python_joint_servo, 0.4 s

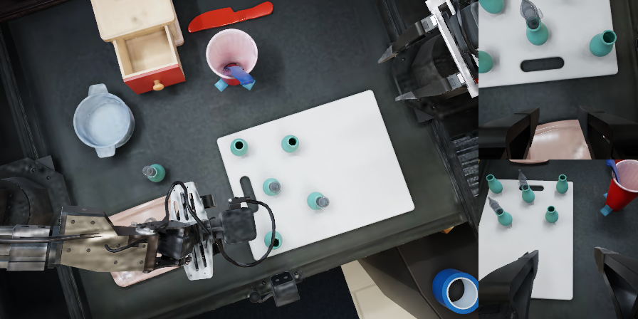R joints 6 -68 59 -2 49 2, -15 -263 219, -5 76 -65, 100 7 0, 61. L joints -24 1 25 9 43 -24, -143 85 107, -3 -36 -93, -99 11 -1, 43. Camera -106 25 753, 8 -3 -100, -32 -95 0
right.servo_j([0.103, -1.190, 1.032, -0.028, 0.859, 0.038])
right.gripper.move(0.061)
left.servo_j([-0.416, 0.024, 0.444, 0.165, 0.745, -0.410])
left.gripper.move(0.043)

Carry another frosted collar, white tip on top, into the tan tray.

left.servo_j([-0.329, 0.132, 0.222, 0.099, 0.826, -0.258])
